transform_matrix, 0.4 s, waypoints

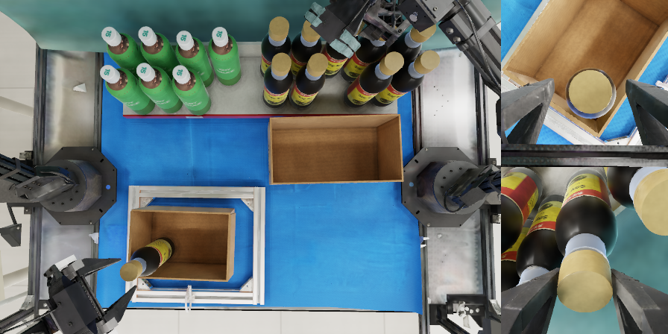R 299 -174 291, 0 0 -100, 68 73 0, 35. L -168 253 270, 31 -50 -81, -84 -54 1, 53. Camera 3 2 870, 6 2 -100, 0 -100 -2
right matrix: -0.729 0.684 0.001 0.299 0.684 0.729 -0.001 -0.174 -0.002 0.000 -1.000 0.291; gripper: 0.035
left matrix: 0.438 -0.845 0.308 -0.168 -0.681 -0.535 -0.499 0.253 0.586 0.008 -0.810 0.270; gripper: 0.053

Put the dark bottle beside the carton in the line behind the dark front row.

right matrix: -0.730 0.684 0.000 0.299 0.684 0.730 -0.004 -0.174 -0.003 -0.003 -1.000 0.273; gripper: 0.000
left matrix: 0.438 -0.844 0.311 -0.168 -0.681 -0.537 -0.498 0.253 0.586 0.006 -0.810 0.232; gripper: 0.054
